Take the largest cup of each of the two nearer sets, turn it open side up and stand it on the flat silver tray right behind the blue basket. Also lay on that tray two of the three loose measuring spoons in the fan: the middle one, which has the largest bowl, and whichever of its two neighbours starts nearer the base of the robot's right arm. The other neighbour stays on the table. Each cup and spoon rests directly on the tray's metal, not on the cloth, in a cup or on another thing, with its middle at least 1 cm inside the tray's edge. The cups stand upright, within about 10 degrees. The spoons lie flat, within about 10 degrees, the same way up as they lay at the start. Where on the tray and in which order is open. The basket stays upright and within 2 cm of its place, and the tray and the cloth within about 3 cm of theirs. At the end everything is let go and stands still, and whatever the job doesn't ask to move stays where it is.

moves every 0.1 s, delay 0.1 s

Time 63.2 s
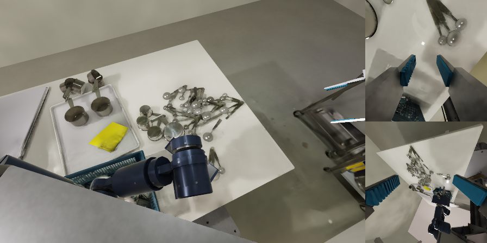C560 R608605326439575526509539408093e649590253 L511662296509599511578500438036e449622268 E515560

B506480500
B506480500
B506481500
B506481500
B506481500
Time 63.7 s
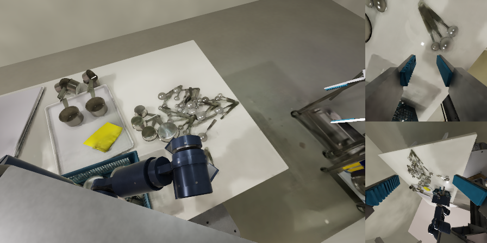C560 R606605325439575526509539408093e647590253 L508662295509599511578500438036e447622267 E515560

B506481500
B505480500
B505480500
B505480500
B506480500
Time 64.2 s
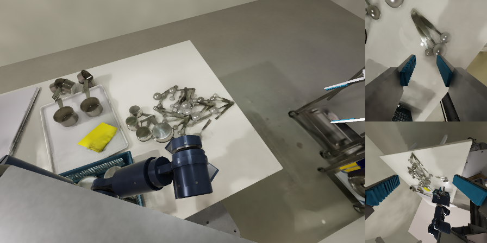C560 R606606321440575527508539408093e646591248 L509663292509599511577500437036e447623265 E515560

B506480500
B506480500
B506481500
B506481500
B506481500
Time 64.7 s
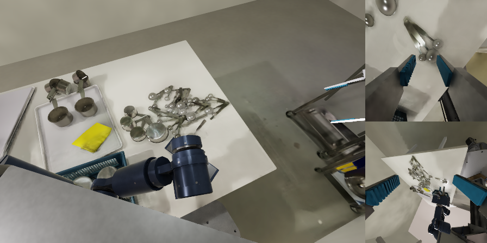C560 R603601321440575526508539408093e643587248 L505658292509599511578500437036e444619265 E515560

B506481500
B505480500
B505480500
B505480500
B506480500
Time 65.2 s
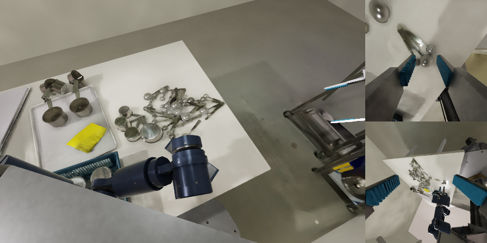C560 R609606324439575526509539408093e650591252 L512663294509599511578500438036e451623266 E515560

B504485500
B503490500
B501494500
hold
hold
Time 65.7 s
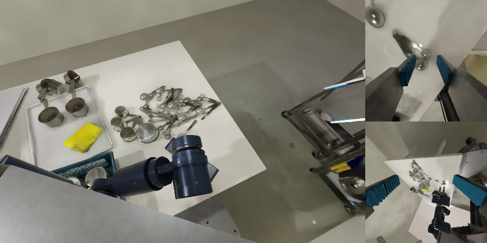C560 R603604325439575526509539408093e644590253 L506661294509599511578500438036e445622267 E515560

hold
L500503500
L500506500
L500513500
L501519500500501499500
L501522501
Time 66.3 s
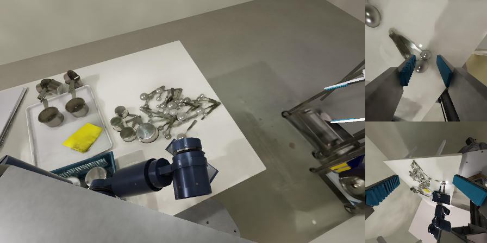C560 R603604325439575526509539408093e644590253 L506665295509599511578500438036e443623266 E515560

L501523501
L501519501e496503492
L501515501e498502491
L501510501
L500507501
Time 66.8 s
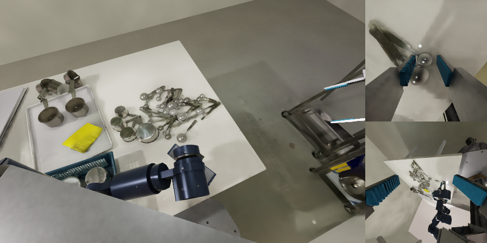C560 R603604325439575526509539408093e644590253 L507675295510599511578499437036e439625264 E515560

L500503500500500500464
L500500500500500500464
L500500500500500500479e502499494
L500500500500500500479e502499494
L500500499500500500479
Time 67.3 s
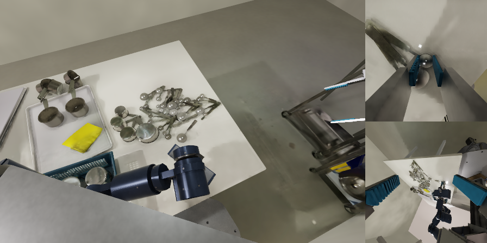C560 R603604325439575526509539408093e644590253 L507677295510599511578499437022e439625263 E515560

hold
hold
L502497499
L504494498
L511493493
L517493489
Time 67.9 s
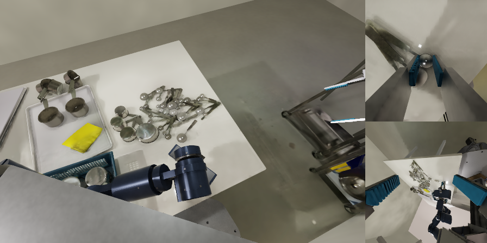C560 R603604325439575526509539408093e644590253 L508676294510599511578499437022e441625263 E515560

L516487490
L512481492
L508475496
L505471498
L497475504
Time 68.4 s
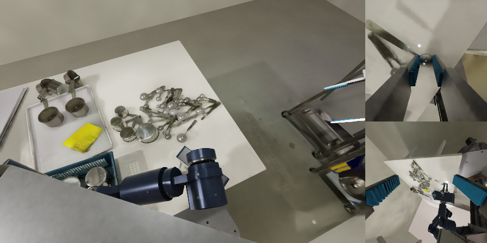C560 R603604325439575526509539408093e644590253 L515666290509599511578499437022e448620262 E515560

L490480510
L481486518500499500490
L474490524
L466491531500498501490e484507524
L460492536e480508529
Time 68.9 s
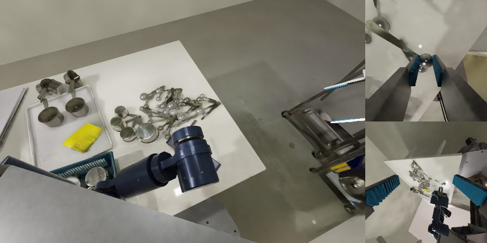C560 R603604325439575526509539408093e644590253 L507658297510599511578499438022e448620265 E515560

L457491540501498500490
L455491541
L455491541500498500490
L455490541
L454490540500498500490e471499535
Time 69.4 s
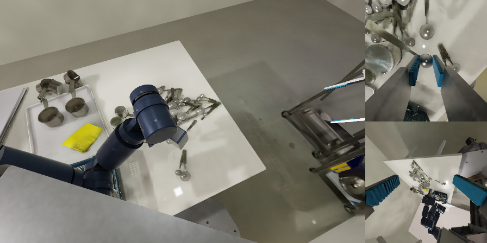C560 R603604325439575526509539408093e644590253 L482653321509599511580499440022e436623281 E515560

L453491539500497500490e467498535
L450493537
L448493533501498501490
L446494529
L444496526500498500490
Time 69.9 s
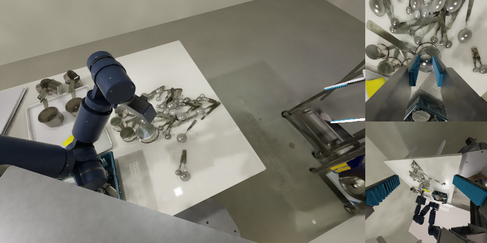C560 R603604325439575526509539408093e644590253 L455648340508599512582500443021e419622295 E515560

L442498520500497500490e454498513
L441499516e450498509
L439500512500498500490
L438501507500497500490
L438504501
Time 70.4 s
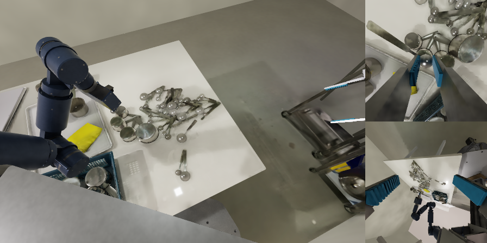C560 R603604325439575526509539408093e644590253 L423647350508599512584500446021e396622299 E515560

L438505498500498501490e445496485
L439506493500497501490e443494480
L439507489500498500490
L440508486499498500490
L440508485
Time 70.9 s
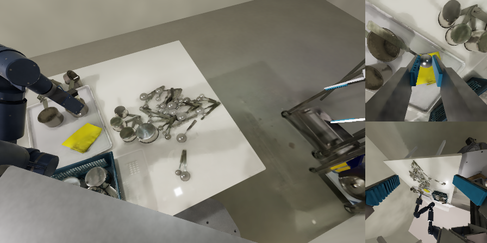C560 R603604325439575526509539408093e644590253 L393650348508599513586500449021e373621291 E515560

L440509484500498500490e462491465
L440509483500497500490e464489464
L441508483
L442508484500498501490
L449509486500497501490
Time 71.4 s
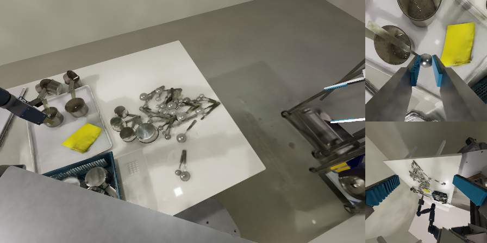C560 R603604325439575526509539408093e644590253 L357655339508599513588500452020e355617273 E515560

L455510487
L466515490
L476520493
L487524496
L495527498
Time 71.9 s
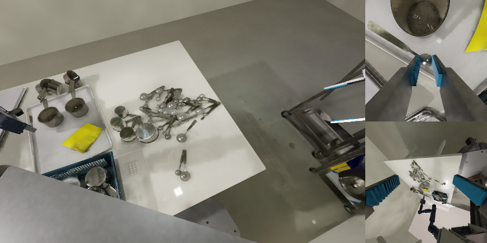C560 R603604325439575526509539408093e644590253 L338663335507599514589500454020e352615264 E515560

L498526498
L499524498
L499516499
L499509499
L499504499
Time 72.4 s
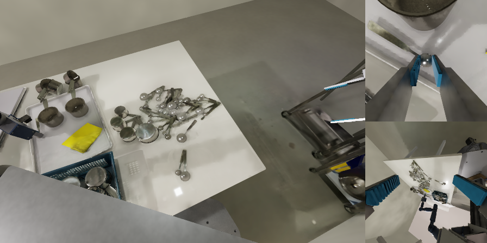C560 R603604325439575526509539408093e644590253 L337674334507599514589500454020e354617261 E515560

L500502498
hold
hold
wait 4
L499499500500499500518
L499499500500499500518
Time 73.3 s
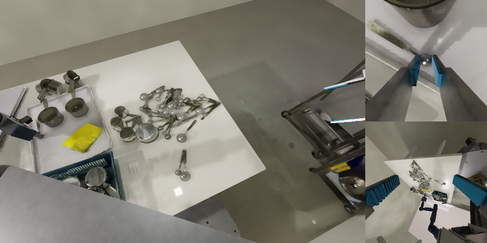C560 R603604325439575526509539408093e644590253 L337675334507599514589500455024e354618261 E515560

L500496500500500500510
L500492500
L500483500
L500476500
L500469501
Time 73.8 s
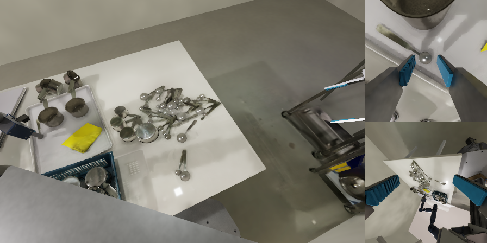C560 R603604325439575526509539408093e644590253 L337670333506599513589500454038e353617262 E515560

L500465501
L507469502499499500500
L513474502499498500500
L524480504499496500500
L534486506498495500500
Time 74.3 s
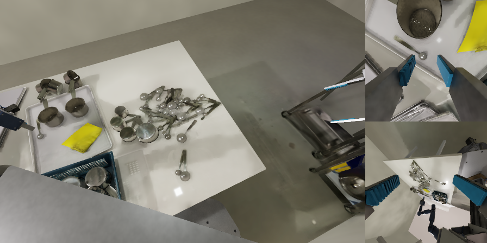C560 R603604325439575526509539408093e644590253 L340656334506599513590500456038e351614267 E515560

L545491507498494500500
L553493509498492500500
L557494510497492500500e506499523
L559493510497492500500e505496527
L559493509497493500500
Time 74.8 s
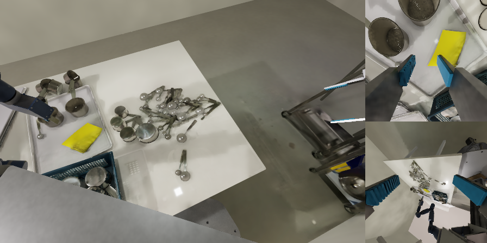C560 R603604325439575526509539408093e644590253 L369650339505600508596498471038e357615280 E515560

L561494509497492500500
L562495507497492500500e522497535
L561495505497492500500e520494533
L560496500497492500500
L561497497497491500500
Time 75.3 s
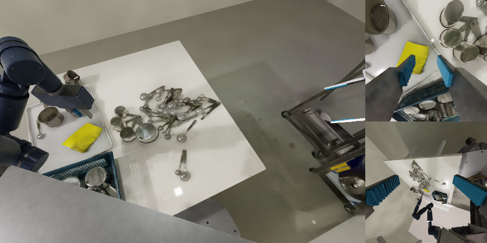C560 R603604325439575526509539408092e644590253 L403648341504600502599496488038e370615298 E515560

L561500492497491500505e537500521
L561501488497491499505e533498517
L559503484497492500500
L558504480497491500500
L556506476497491500500e536502503
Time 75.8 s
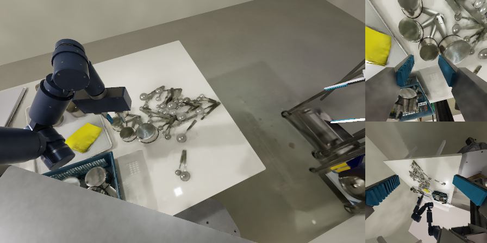C560 R603604325439575526509539408092e644590253 L436649335504600496600496507042e392617307 E515560

L555507472497492500500e530500502
L552508469497492500500
L550510467497491499500
L549511464497491499506e531503490
L549511463497492500506e530501490
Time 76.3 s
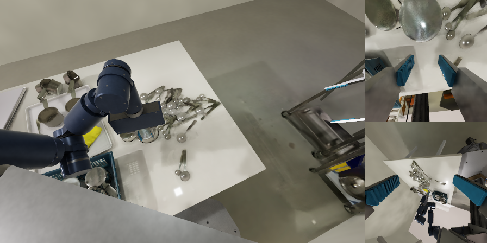C560 R603604325439575526509539408092e644590253 L465654318505599491597497525045e413619304 E515560

L547510465497493500500
L547510465497492500500
L541509469497493500500
L535507474497494500500
L528505479498495500500
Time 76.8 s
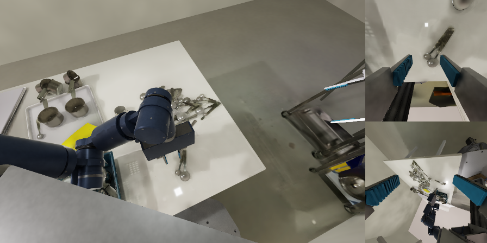C560 R603604325439575526509539408092e644590253 L489659300507599486592499538048e429620296 E515560

L522504484499496499500
L514503489499497500500
L509502493
L504500498
hold
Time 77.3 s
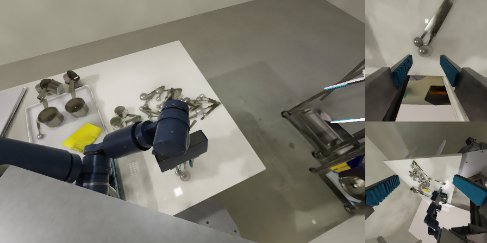C560 R603604325439575526509539408092e644590253 L498661293507598484590500543048e435619291 E515560

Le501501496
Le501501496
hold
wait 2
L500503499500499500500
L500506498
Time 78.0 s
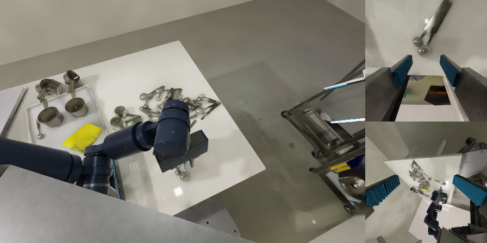C560 R603604325439575526509539408092e644590253 L498661293508598484590500543048e436620290 E515560

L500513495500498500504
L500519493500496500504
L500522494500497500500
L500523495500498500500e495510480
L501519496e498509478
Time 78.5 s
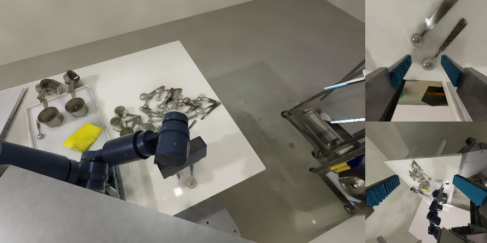C560 R603604325439575526509539408092e644590253 L498669291508598484588500548052e433622287 E515560

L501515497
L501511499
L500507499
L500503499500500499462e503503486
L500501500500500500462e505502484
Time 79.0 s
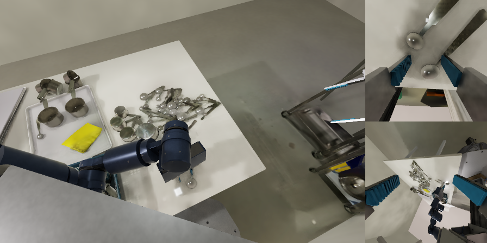C560 R603604325439575526509539408092e644590253 L499677289509598485588500548043e432625281 E515560

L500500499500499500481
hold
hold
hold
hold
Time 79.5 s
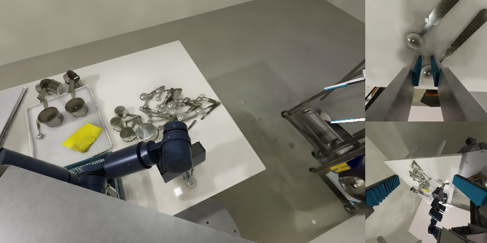C560 R603604325439575526509539408092e644590253 L499677289509598485587499549016e433626277 E515560

L500497500
L500494500
L500489500
L500484500
L504484496500502500515
L509486491500504500515e515494494
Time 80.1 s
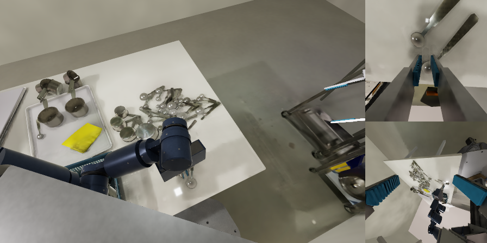C560 R603604325439575526509539408092e644590253 L499672289509598485588500548022e435625277 E515560

L510488489500504500518e515494493
L510489489500503500515
L507492492500502500509
L505494495500502500506
L503497497
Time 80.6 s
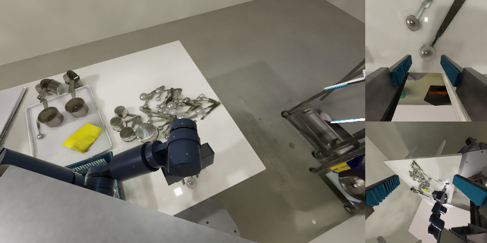C560 R603604325439575526509539408092e644590253 L503666284508598484590500543051e441622276 E515560

hold
hold
hold
L501503501
L502506501
L502513500
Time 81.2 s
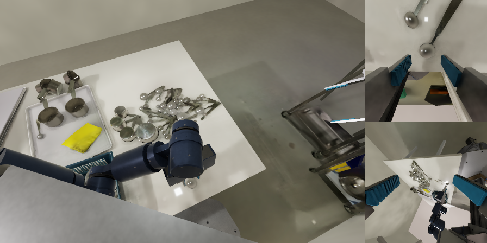C560 R603604325439575526509539408092e644590253 L504667284508598484591500542052e441622275 E515560

L503520499
L502519498
L501516498
L500512499
L500508499
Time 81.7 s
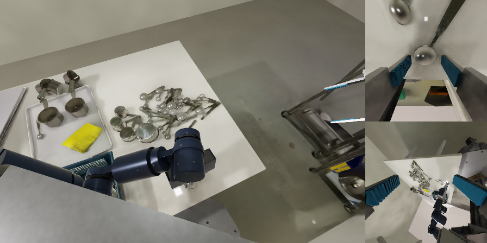C560 R603604325439575526509539408092e644590253 L505675283508598484591500542052e439624275 E515560

L500504499500499500462e502500491
L500500500500499500462e504500490
L500499499500500500480
L500500499500500500481
L500500500500500500481
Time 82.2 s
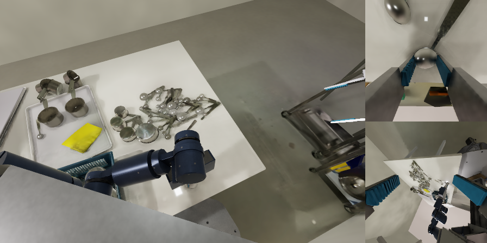C560 R603604325439575526509539408092e644590253 L505677283508598484590500543034e439624272 E515560

hold
L500496500
L500492500
L500483500
L501476500
L499472501
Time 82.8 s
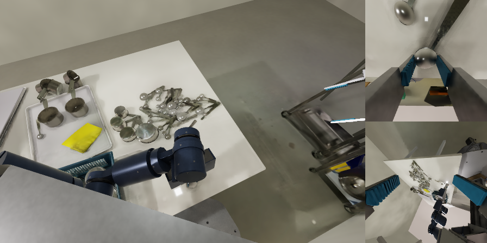C560 R603604325439575526509539408092e644590253 L505672283508598484590500543034e441623272 E515560

L497470502
L490475507500499500490
L482481512500498500490
L471487518500496501490
L464491523500495500490e478507520
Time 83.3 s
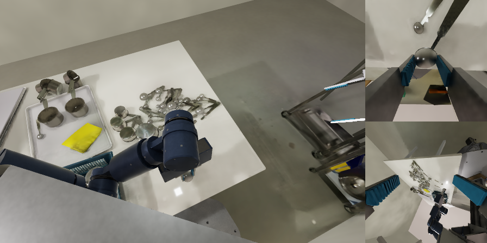C560 R603604325439575526509539408092e644590253 L499659287508598484589500545034e442622275 E515560

L456492528500495500490e470508525
L450491532501495501490
L448491533500494500490
L448492533500494500490
L448491533501494501490
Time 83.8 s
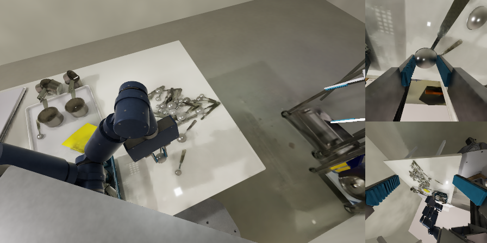C560 R603604325439575526509539408092e644590253 L474654303510598485584500554034e426625286 E515560

L448491534501494500490e446492535
L447491533500494500490
L446491532500494500490
L445493530500493500490e449489514
L444493527500493501490e445486511
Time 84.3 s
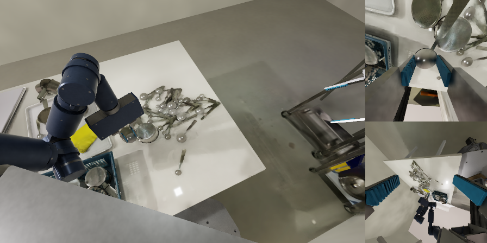C560 R603604325439575526509539408092e644590253 L445650320512598486577500564034e399621301 E515560

L442494523500494501490
L442495520500493500490
L440497514500492500490e443484490
L438499509500493500490e438481484
L438503500500494500490
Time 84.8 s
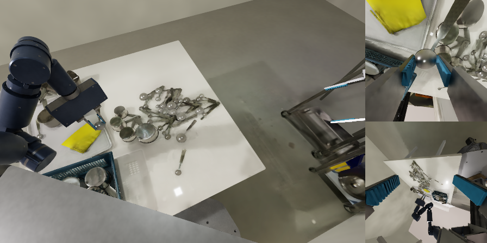C560 R603604325439575526509539408092e644590253 L413647331513598488568500573034e371614299 E515560

L440505492500493501490
L444509480500493501490e455489454
L447511472500494500490e457488445
L449513466499495500490
L451514463499495500490
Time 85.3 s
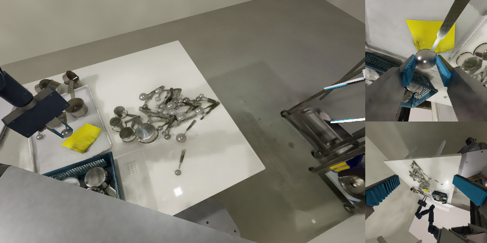C560 R603604325439575526509539408092e644590253 L382651323515598490559499581034e348609277 E515560

L457515466500495501490
L462515470500495501490e494495451
L471518477499497500490e496494461
L479522483
L488525491500498500490
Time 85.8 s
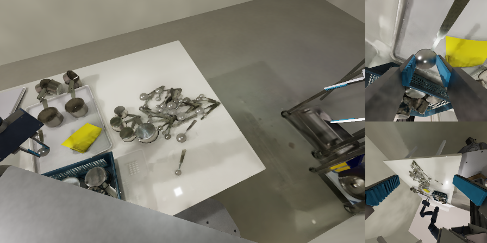C560 R603604325439575526509539408092e644590253 L362660308515599491554499584033e345610252 E515560

L495528496
L499526498
L500523499
L500516500
L500509500
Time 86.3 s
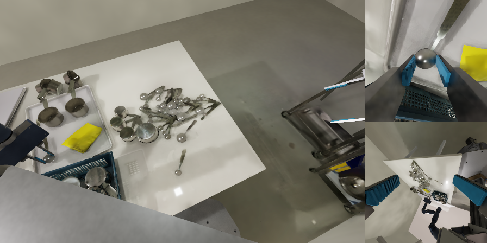C560 R603604325439575526509539408092e644590253 L359673306515599492553499585033e348612246 E515560

L500504500
hold
hold
hold
L499499500500500500519
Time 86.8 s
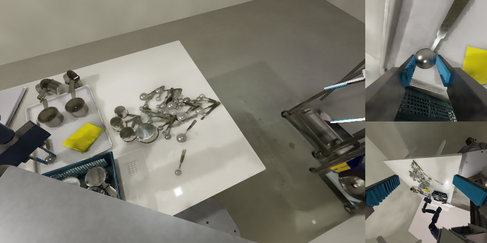C560 R603604325439575526509539408092e644590253 L359675306515599492552499585033e348612245 E515560

L500499500500500500519
L500497500500500500507
L500493500
L500486500
L500480501
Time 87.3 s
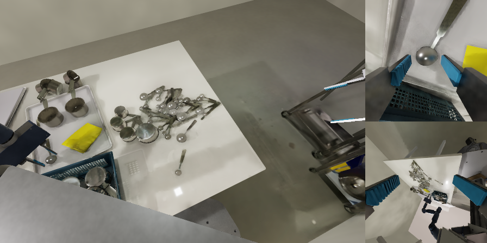C560 R603604325439575526509539408092e644590253 L359674306515599491553499585052e348612245 E515560

L501472504
L502466507
L502461509
L502457510
L502459510
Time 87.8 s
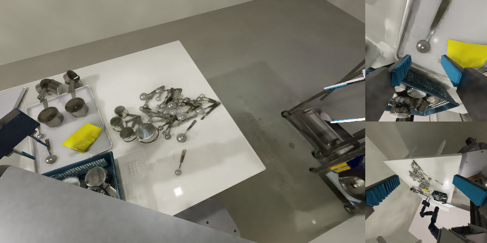C560 R603604325439575526509539408092e644590253 L360656309515598491552500585052e344608254 E515560

L502463509
L502471507e481475514
L501477506e479472507
L500484503
L500490502
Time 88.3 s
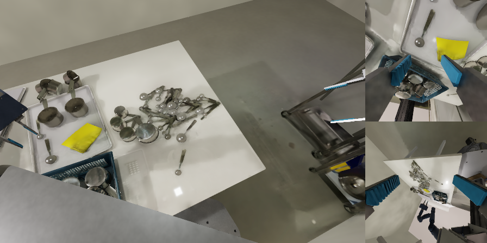C560 R603604325439575526509539408092e644590253 L361640313515598492553499585052e337599263 E515560

L500495501e493489499
Le494490497
hold
hold
hold
